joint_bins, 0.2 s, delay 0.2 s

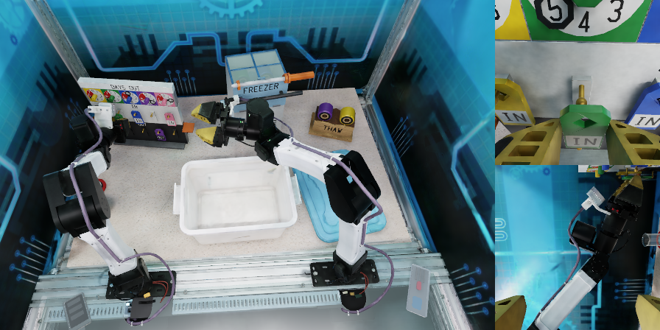R joints 37 108 79 28 -40 90, 367 111 300, 22 98 0, 0 0 -100, 73. L joints 19 104 61 20 25 9, 507 404 163, 93 -13 -35, -13 -99 2, 29. Camera -183 2 945, 53 -3 -85, -5 -100 0

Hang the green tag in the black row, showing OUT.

128 128 128 128 128 128 203 128 128 128 127 129 127 67
